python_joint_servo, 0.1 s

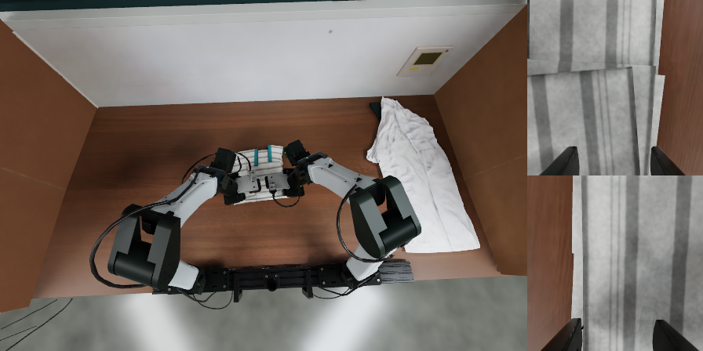R joints 24 110 65 -38 -18 -71, 302 -56 37, -2 33 -94, 100 10 1, 37. L joints -19 101 55 -35 16 61, 291 101 49, 7 -34 -94, -99 -17 -1, 38. Camera 62 26 804, 37 -1 -93, -4 -100 -1
right.servo_j([0.412, 1.913, 1.130, -0.663, -0.317, -1.233])
right.gripper.move(0.037)
left.servo_j([-0.332, 1.754, 0.957, -0.610, 0.285, 1.063])
left.gripper.move(0.038)

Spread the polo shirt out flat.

right.servo_j([0.412, 1.916, 1.095, -0.651, -0.318, -1.215])
left.servo_j([-0.334, 1.758, 0.923, -0.593, 0.284, 1.043])
